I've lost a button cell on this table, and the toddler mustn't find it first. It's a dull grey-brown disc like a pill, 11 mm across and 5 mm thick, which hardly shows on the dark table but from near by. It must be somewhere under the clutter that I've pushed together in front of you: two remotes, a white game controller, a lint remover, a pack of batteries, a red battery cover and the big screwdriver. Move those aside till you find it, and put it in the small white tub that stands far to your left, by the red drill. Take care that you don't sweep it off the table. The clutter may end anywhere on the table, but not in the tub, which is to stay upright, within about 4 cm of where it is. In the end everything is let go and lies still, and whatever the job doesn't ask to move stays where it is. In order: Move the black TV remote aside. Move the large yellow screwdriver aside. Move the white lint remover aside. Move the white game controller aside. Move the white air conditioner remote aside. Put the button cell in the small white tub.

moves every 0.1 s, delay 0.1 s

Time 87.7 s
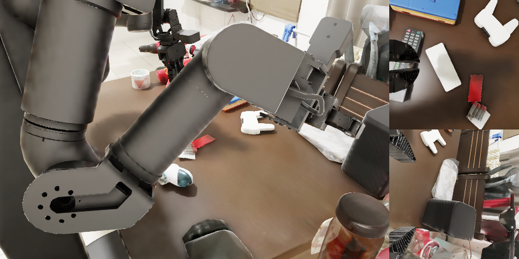C534 R569584381555558560573502432106e463571321 L484621493522597493438508422010e395554500

L482501517499493499491
L483500517499493499491
L479500522498492497491
L473501529498490497491
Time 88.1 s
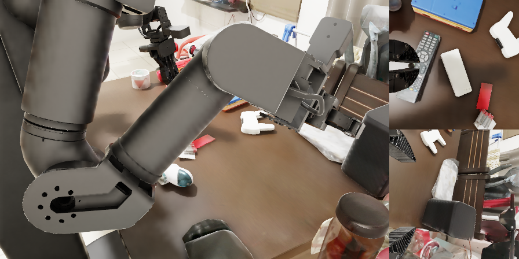C534 R569584381555558560573502432106e463571321 L477621499525596493445508417010e385553496

L481501520499493499491
L482501519499493499491
L479500522498491497491
L473501529498489497491
